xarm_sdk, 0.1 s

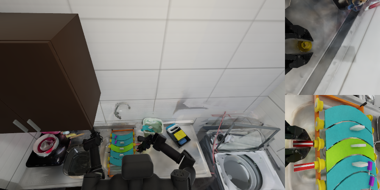R 394 -14 42, -12 54 -83, 99 7 -9, 16. L 569 474 36, 53 42 -73, 62 -79 0, 30. Camera -107 -14 1352, 70 -3 -72, -1 -100 3
right.set_servo_cartesian([393.8, -14.1, 42.3, -173.5, -33.3, 90.5])
right.set_gripper_position(133)
left.set_servo_cartesian([568.5, 474.4, 36.4, 180.0, -42.8, 38.1])
left.set_gripper_position(248)

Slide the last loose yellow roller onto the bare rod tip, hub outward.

right.set_servo_cartesian([389.2, -13.0, 42.6, -184.4, -33.4, 97.0])
right.set_gripper_position(0)
left.set_servo_cartesian([568.1, 474.1, 35.9, 179.8, -42.7, 38.4])
left.set_gripper_position(0)
